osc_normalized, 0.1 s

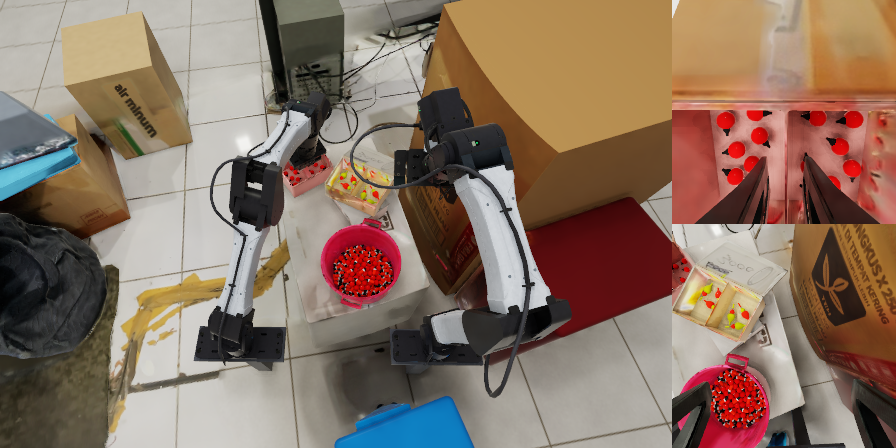R 276 -178 304, 48 -1 -88, -2 -100 0, 98. L 495 107 45, 17 16 -97, 56 -83 -4, 25. Camera -165 -15 914, 47 2 -88, 2 -100 -2

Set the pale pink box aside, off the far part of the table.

[0.000, 0.000, 0.000, 0.000, 0.000, 0.000, -1.00, 0.005, -0.001, -0.020, -0.002, -0.006, -0.003, 0.51]
